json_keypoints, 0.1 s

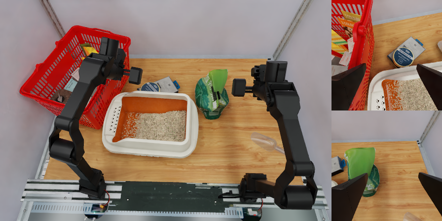R 354 -309 271, 75 -1 -67, -2 -100 -1, 86. L 417 197 260, 59 -15 -79, -24 -97 0, 86. Camera -158 2 945, 50 3 -86, 2 -100 -2
{"right": {"points": [264.3, -307.5, 350.8, 355.0, -255.9, 271.2, 352.8, -361.9, 270.7]}, "left": {"points": [345.8, 214.6, 355.6, 403.6, 145.6, 260.2, 429.5, 248.2, 260.3]}}

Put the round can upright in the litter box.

{"right": {"points": [264.2, -307.4, 350.7, 355.0, -255.9, 271.2, 352.7, -361.9, 270.7]}, "left": {"points": [360.2, 184.5, 346.4, 408.1, 113.9, 246.8, 440.5, 214.8, 247.1]}}
